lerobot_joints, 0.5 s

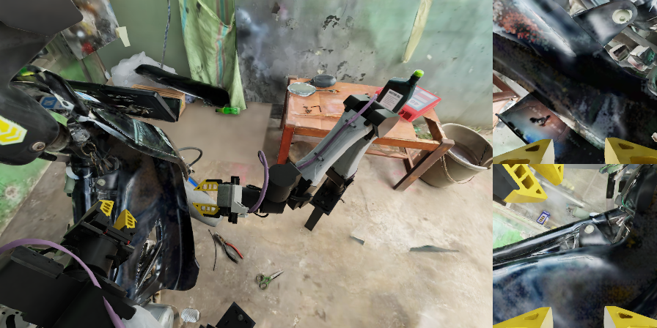R joints 75 92 53 48 35 -34, 207 117 692, 76 64 12, 52 -70 49, 26. L joints 15 59 70 -46 51 -96, 285 252 735, 70 -62 -36, 60 23 77, 26. Camera -28 231 1151, 38 -45 -81, -76 -64 0
{"right_j1.pos": 75.4, "right_j2.pos": 92.2, "right_j3.pos": 52.9, "right_j4.pos": 47.8, "right_j5.pos": 35.2, "right_j6.pos": -34.2, "right_grip.pos": 28, "left_j1.pos": 15.0, "left_j2.pos": 59.4, "left_j3.pos": 70.0, "left_j4.pos": -45.7, "left_j5.pos": 51.3, "left_j6.pos": -96.2, "left_grip.pos": 27}

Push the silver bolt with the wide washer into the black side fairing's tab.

{"done": true}
